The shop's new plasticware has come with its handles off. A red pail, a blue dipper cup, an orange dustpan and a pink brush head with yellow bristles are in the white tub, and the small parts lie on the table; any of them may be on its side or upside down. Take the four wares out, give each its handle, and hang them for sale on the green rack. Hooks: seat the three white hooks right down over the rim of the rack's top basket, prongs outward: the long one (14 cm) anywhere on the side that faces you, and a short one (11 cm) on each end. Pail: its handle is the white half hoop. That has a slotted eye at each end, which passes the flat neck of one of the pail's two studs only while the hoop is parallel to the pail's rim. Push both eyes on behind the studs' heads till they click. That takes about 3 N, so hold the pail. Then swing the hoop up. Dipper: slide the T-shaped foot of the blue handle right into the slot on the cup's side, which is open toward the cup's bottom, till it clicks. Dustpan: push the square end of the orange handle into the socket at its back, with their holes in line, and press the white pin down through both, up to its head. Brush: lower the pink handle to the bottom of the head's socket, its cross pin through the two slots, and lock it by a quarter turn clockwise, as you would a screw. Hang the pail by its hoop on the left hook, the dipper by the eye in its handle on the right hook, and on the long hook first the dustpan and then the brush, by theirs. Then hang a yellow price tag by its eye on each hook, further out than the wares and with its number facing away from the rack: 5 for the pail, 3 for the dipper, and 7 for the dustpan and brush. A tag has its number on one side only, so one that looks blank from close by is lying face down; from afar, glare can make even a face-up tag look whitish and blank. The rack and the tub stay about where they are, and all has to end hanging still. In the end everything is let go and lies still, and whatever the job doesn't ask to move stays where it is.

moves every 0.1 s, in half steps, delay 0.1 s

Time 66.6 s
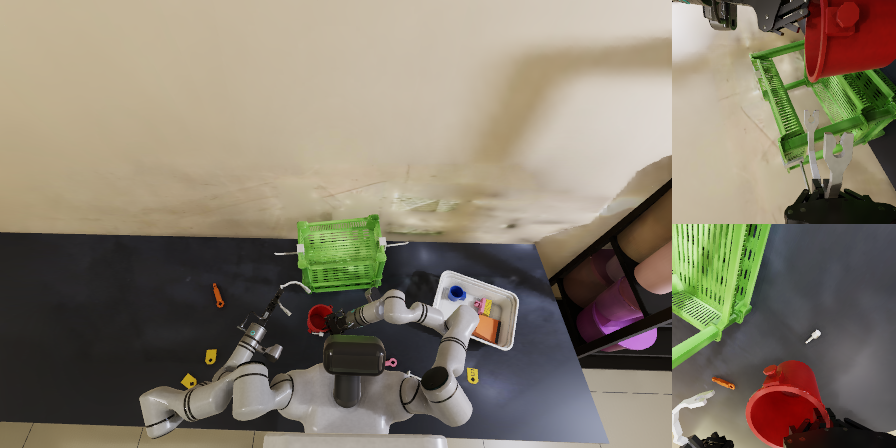C557 R486807340437578500546538420007e586762330 L449791370542505591470595509008e387750270

R423470542e425468542
R446478521e447478525
R474488507e474490511
R494496500
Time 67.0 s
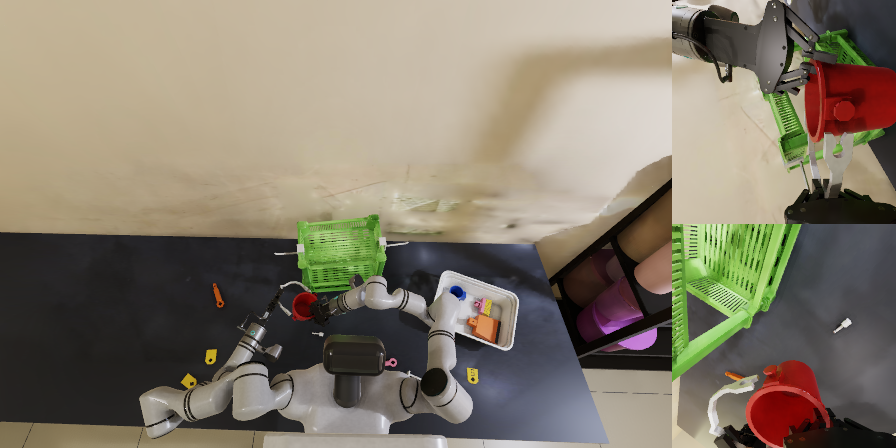C557 R473802349436577501546538420007e573757337 L449791370542505591470595509008e387750270

hold
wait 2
L504504500
L506508500498502498493
L506510500496504496493
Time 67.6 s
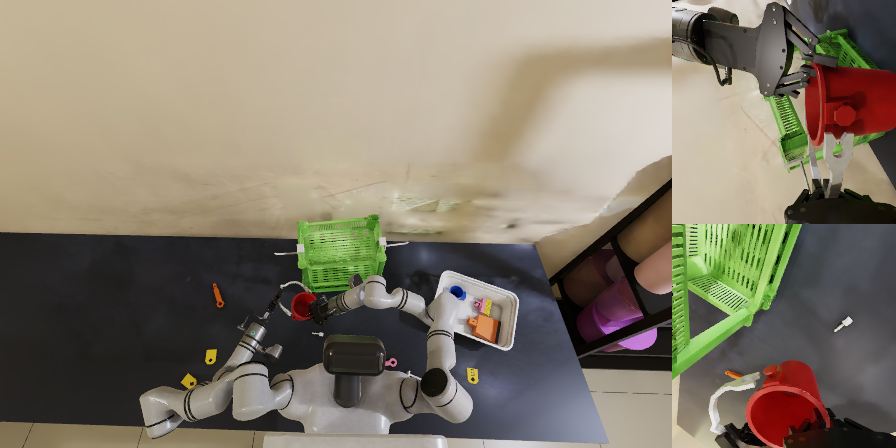C557 R472802349436577500546538420007e573756338 L449791371542505590470595509008e387750270

L506508500
L504504500
L504502500
L502502500
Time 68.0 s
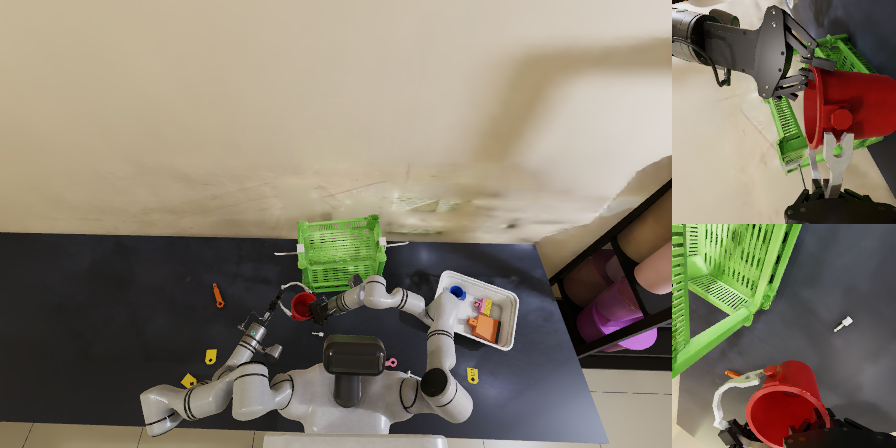C557 R472802349436577500546538420007e572756338 L450792370544505590472596508008e387750271

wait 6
L502500498498500500493
L504500498
L502502498
L500502498
L502502496
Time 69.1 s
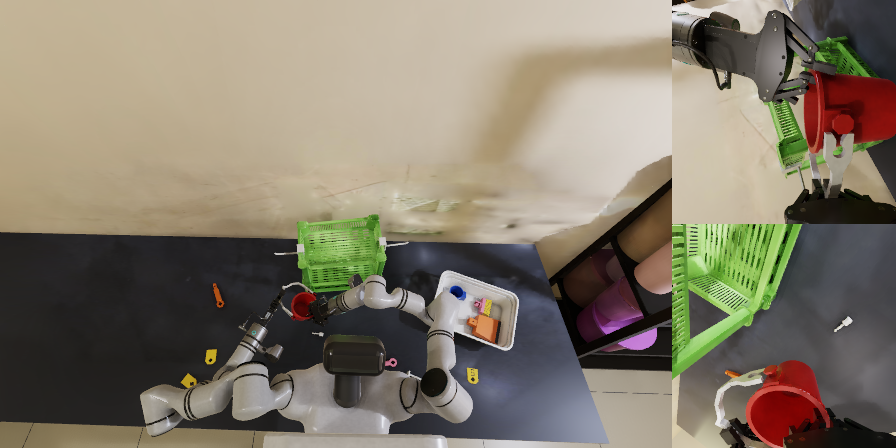C557 R472802349436577500546538420007e572756338 L451792370544506590472596507009e387750271

L504502494
L508504494
L508504494
L508504494
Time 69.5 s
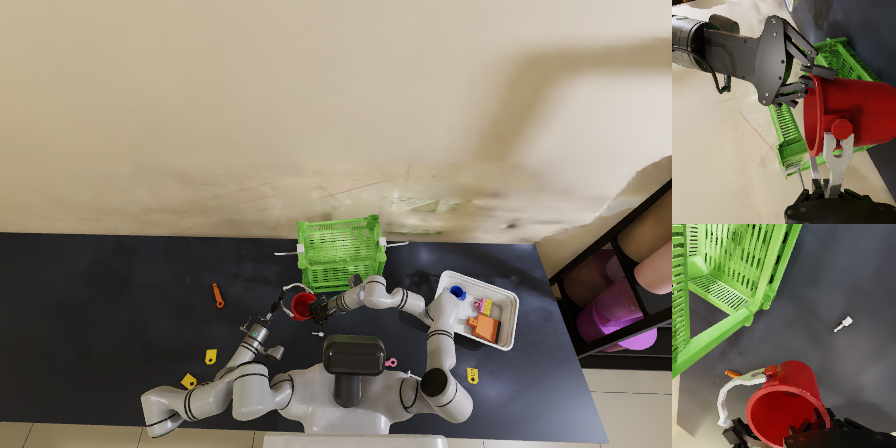C557 R472802349436577500546538420007e572756338 L451792370544506590472596507009e387750271

L506502494
L508502494
L508504492
L508504492
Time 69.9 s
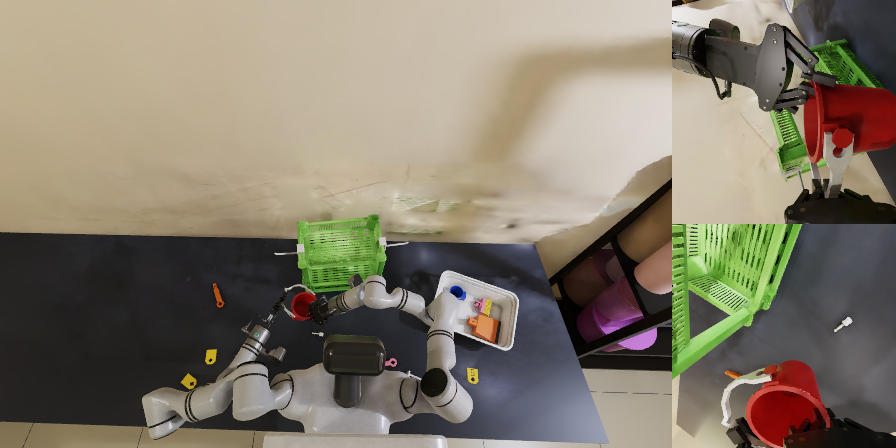C557 R472802349437577500546538420007e572756338 L453793368544506590472596507009e388751270

L506502494
L508504492
L510504492
L510504492
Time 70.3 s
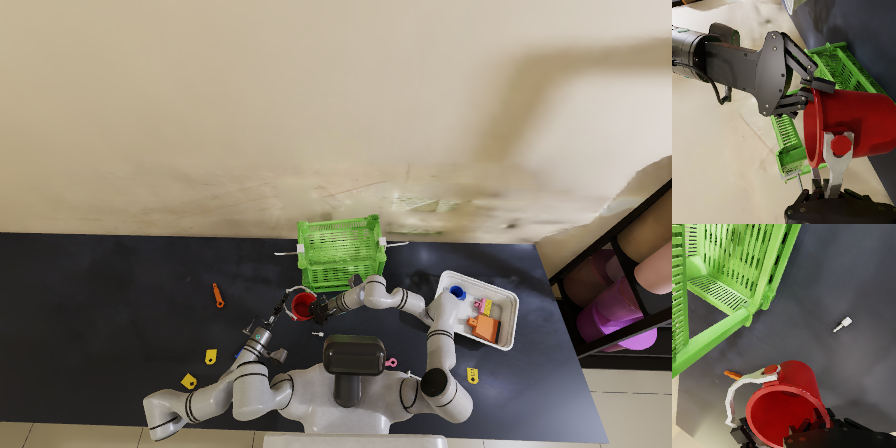C557 R472802349437577500546538420007e573756338 L454793367544506590472596507009e388752269

L508502494
L508504494
L506504494
L510504492
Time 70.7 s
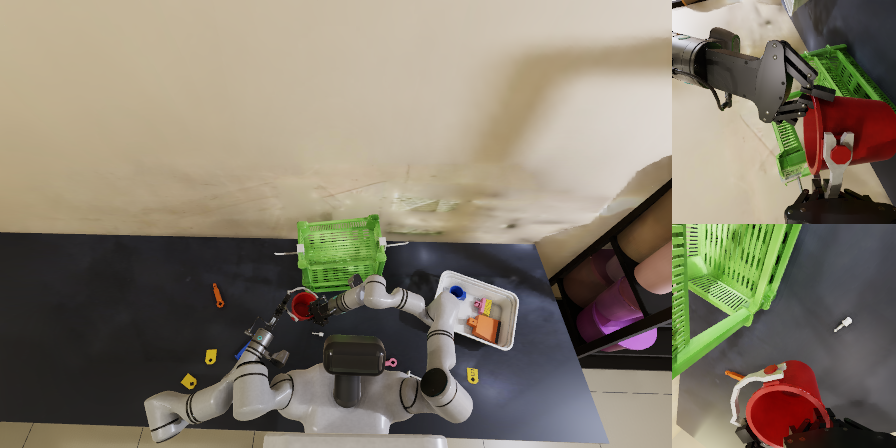C557 R472802349437577500546538420007e573756338 L455794366544506590472596507009e389753268

L510504492
L510502492
L508502494
R496498502 L508500494
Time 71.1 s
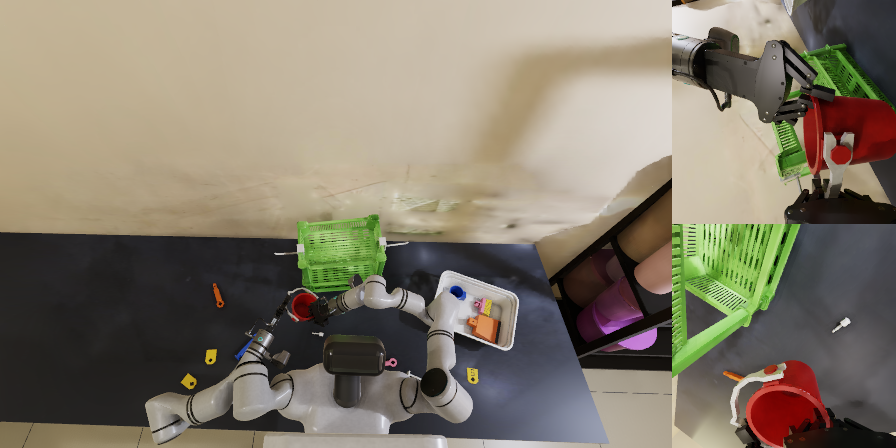C557 R472802349437578500547538420007e573756338 L455794366543506590472596507008e389754267

R496498502 L508500494
R496498502 L508502494
R496498502 L508502496
R496498502 L508502496
R496498502 L508502496
R496498502 L508492496508504512493
R496498502 L510484496519504526493
R496496504 L512480496523504529493
R496496502 L512482494523506527493
R496496502 L514482492523506527493
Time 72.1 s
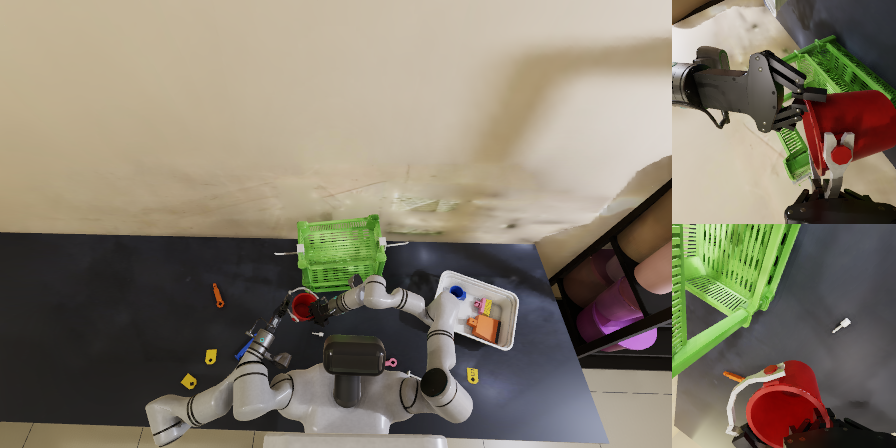C557 R472802349437578500547538420007e572756338 L457791366544502590456588520008e390755266

R498498502 L516484492523506529493
R498498502 L516486490521506530493
R496498502 L516486490521506530493
R498498502 L518488488523504529493
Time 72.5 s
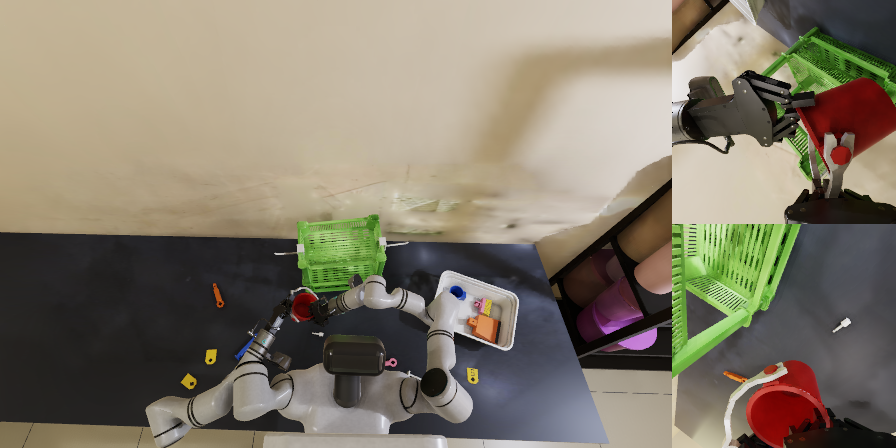C557 R472802349437578500547538420007e572756338 L459787364548497588440572535008e391755265

R498498502 L518488488523504529493
L520490488521506530493
L518492488521506528493
L512496490512504516493
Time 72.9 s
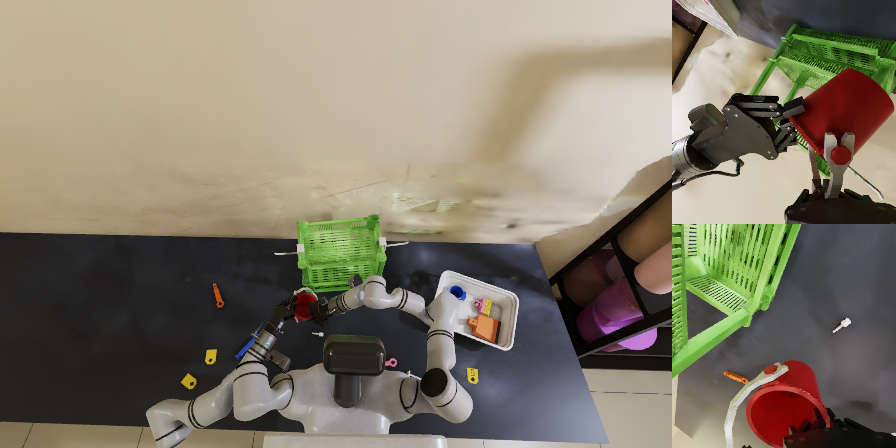C557 R472802349437578500547538420007e572756338 L462785362551493585428550547008e391756264

L512498492510504516493
L514498490514504522493
L514498490512504520493
L512500490510502516493
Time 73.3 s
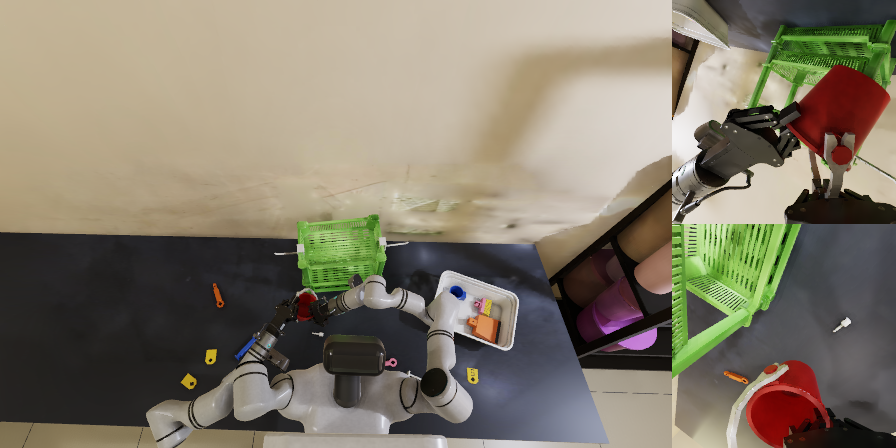C557 R472802349437578500547538420007e572756338 L464783361554492583423535554008e392756263

L512500490512502516493
L512502490510504516493
L512502492508504514493
L512502492508504514493
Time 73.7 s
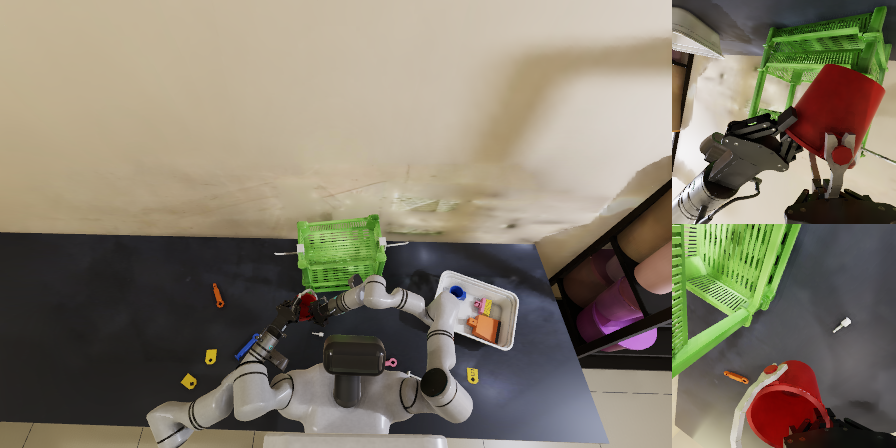C557 R472802349437578500547538420007e572756338 L466783360556490582421522557008e392756262

L512502492510502516493
L510502490510502516493
L510502492508502514493
L508504492506502510493
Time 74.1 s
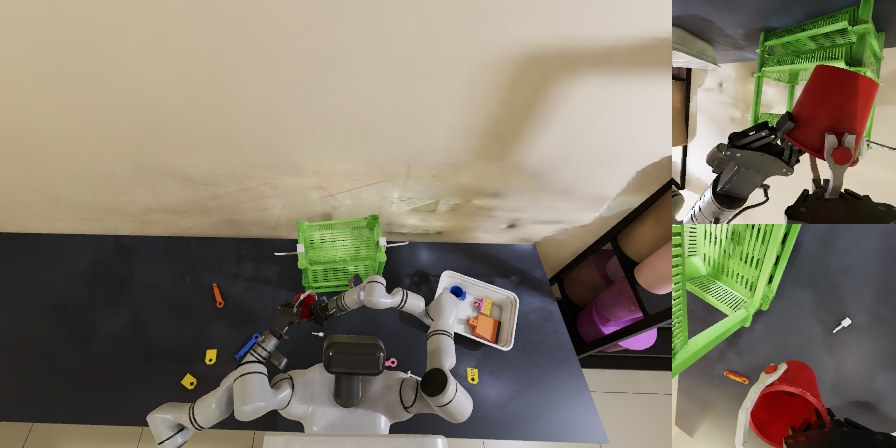C557 R472802349437578500547538420007e572756338 L467783358558490581420510559008e392757262

L510504492506504510493
L510504492508504514493
L512504492510504516493
L512504492510502516493
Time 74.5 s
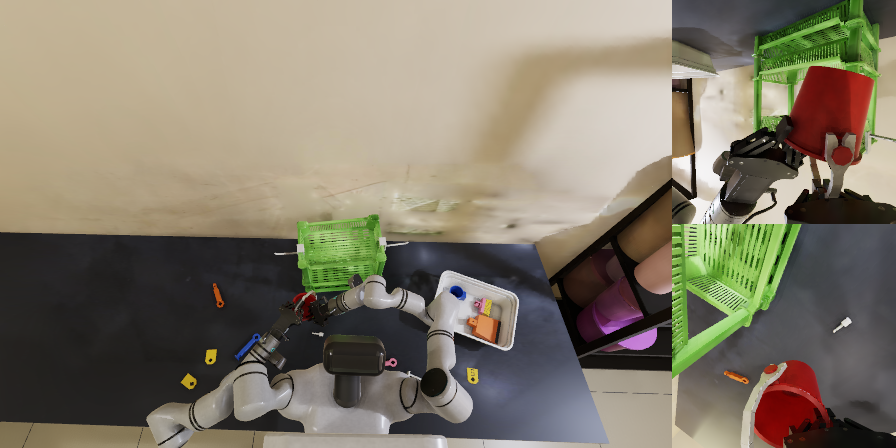C557 R472802349437577500547538420007e572756338 L469783357561490579421500561008e393757262

L508504492506502512493
L504504494
L504504496
L502504496
